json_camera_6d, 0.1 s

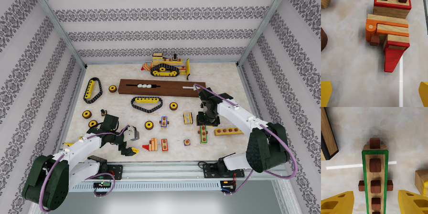R 241 94 835, 1 48 88, 100 4 -4, 46. L -129 186 821, 75 30 59, 12 82 -57, 92. Camera 848, -1 -49 -87
{"right": {"position": [0.241, 0.094, 0.835], "rotation": [0.053, -0.876, 0.480, 0.999, 0.040, -0.037], "gripper": 0.046}, "left": {"position": [-0.129, 0.186, 0.821], "rotation": [0.651, -0.495, -0.575, 0.119, 0.815, -0.567], "gripper": 0.092}}

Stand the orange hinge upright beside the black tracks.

{"right": {"position": [0.241, 0.094, 0.835], "rotation": [0.054, -0.876, 0.479, 0.998, 0.041, -0.038], "gripper": 0.046}, "left": {"position": [-0.101, 0.186, 0.806], "rotation": [0.497, -0.433, -0.752, 0.025, 0.873, -0.486], "gripper": 0.093}}
